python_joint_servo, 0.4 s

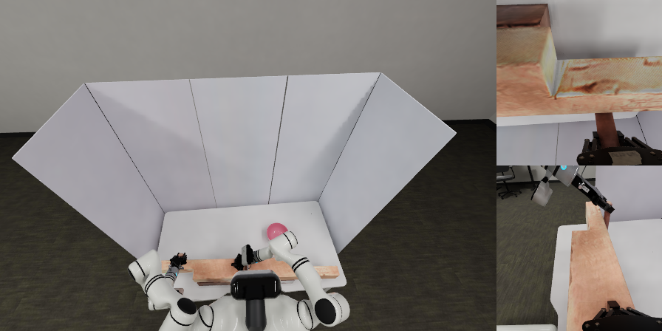R joints 99 110 128 -70 -76 48 -163, 281 93 157, 1 72 -70, 100 -2 0, 0. L joints -49 -67 -136 99 45 -75 7, 338 393 184, 78 -2 -63, 3 100 0, 30. Camera -77 34 1421, 66 -4 -75, -5 -100 1
right.servo_j([1.725, 1.915, 2.240, -1.224, -1.333, 0.833, -2.850])
right.gripper.move(0.000)
left.servo_j([-0.849, -1.161, -2.378, 1.736, 0.786, -1.317, 0.127])
left.gripper.move(0.030)

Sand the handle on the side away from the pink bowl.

right.servo_j([1.729, 1.917, 2.237, -1.230, -1.330, 0.824, -2.849])
left.servo_j([-0.820, -1.124, -2.351, 1.653, 0.859, -1.277, 0.038])
left.gripper.move(0.000)
